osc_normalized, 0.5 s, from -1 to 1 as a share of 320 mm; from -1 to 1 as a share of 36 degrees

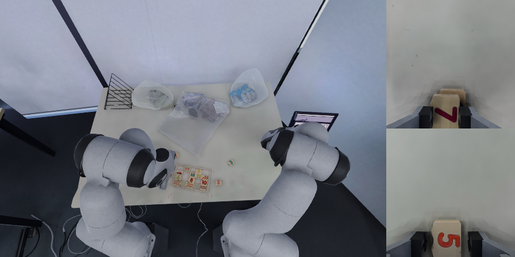R 452 -523 11, 0 0 -100, 70 71 0, 41. L 318 118 20, 0 0 -100, 98 -19 0, 24. Camera -12 -31 1158, 48 1 -88, 2 -100 -1

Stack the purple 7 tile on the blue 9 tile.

[0.000, 0.000, 0.000, 0.000, 0.000, 0.000, -0.04, 0.009, -0.012, 0.097, 0.000, 0.000, 0.000, 0.47]
